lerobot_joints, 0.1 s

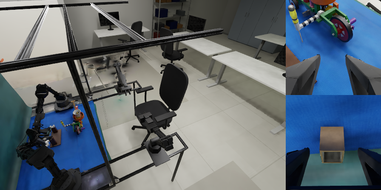R joints -20 30 4 -37 54 -81, 263 -63 46, 49 -9 -87, 17 99 0, 61. L joints 42 -12 39 -67 69 114, 54 136 231, -63 -63 -45, -71 70 0, 31. Camera -346 1033 1182, -32 -70 -63, -91 42 0
{"right_j1.pos": -20.4, "right_j2.pos": 30.3, "right_j3.pos": 3.9, "right_j4.pos": -36.6, "right_j5.pos": 54.3, "right_j6.pos": -80.5, "right_grip.pos": 92, "left_j1.pos": 42.2, "left_j2.pos": -11.8, "left_j3.pos": 38.9, "left_j4.pos": -66.9, "left_j5.pos": 69.0, "left_j6.pos": 113.7, "left_grip.pos": 47}

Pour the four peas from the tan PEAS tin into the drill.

{"right_j1.pos": -20.9, "right_j2.pos": 31.5, "right_j3.pos": 3.9, "right_j4.pos": -37.2, "right_j5.pos": 53.5, "right_j6.pos": -79.5, "right_grip.pos": 94, "left_j1.pos": 42.2, "left_j2.pos": -11.8, "left_j3.pos": 38.9, "left_j4.pos": -66.9, "left_j5.pos": 69.0, "left_j6.pos": 113.7, "left_grip.pos": 48}
